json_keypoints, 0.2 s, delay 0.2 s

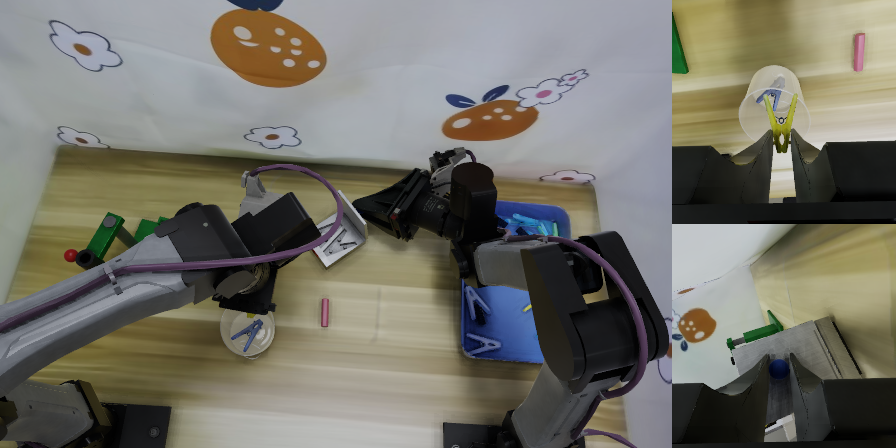R 361 -69 71, 49 80 -35, -20 -29 -94, 17. L 179 82 131, 22 -1 -97, -12 -99 -2, 15. Camera 8 -34 862, 37 1 -93, 5 -100 1
{"right": {"points": [303.1, -165.0, 113.5, 365.1, -63.7, 88.4, 357.6, -74.3, 54.0]}, "left": {"points": [152.4, 83.7, 248.4, 177.0, 65.1, 131.2, 181.3, 99.7, 131.8]}}

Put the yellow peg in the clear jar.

{"right": {"points": [304.4, -167.1, 113.0, 367.2, -70.7, 77.7, 362.9, -76.8, 59.1]}, "left": {"points": [148.4, 83.2, 265.8, 165.2, 66.2, 147.4, 163.9, 94.0, 146.5]}}
